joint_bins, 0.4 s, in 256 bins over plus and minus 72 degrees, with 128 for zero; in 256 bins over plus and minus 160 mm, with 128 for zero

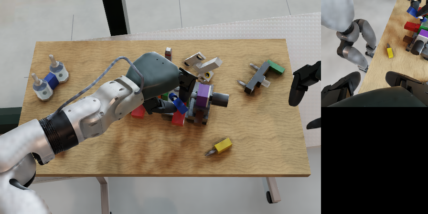R joints -32 -66 -1 0 -2 15 62, 278 -220 248, -34 59 -74, 92 36 -13, 41, tips -28 52 125, -26 100 122, -53 37 50. L joints -75 49 -75 -2 -6 10 4, 320 -10 203, -16 -44 -88, 56 -78 29, 13, tips 16 70 117, 19 92 115, 49 35 46. Camera 1 3 803, 46 3 -89, 1 -100 -3

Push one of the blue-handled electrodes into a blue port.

128 128 128 128 128 128 128 120 128 128 128 128 128 128 128 128 128 128 127 128 131 128 124 128 0 128 128 128 128 128 128 128 128 128
